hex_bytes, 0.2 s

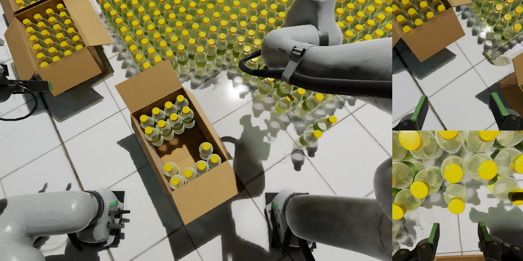R 261 714 435, -1 100 -1, 48 0 -88, 60. L -488 527 295, 0 88 48, 100 0 0, 91. Camera 929, -4 96 28, 100 4 0

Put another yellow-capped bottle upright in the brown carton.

83D7EC82980080080056B800800800800800800000
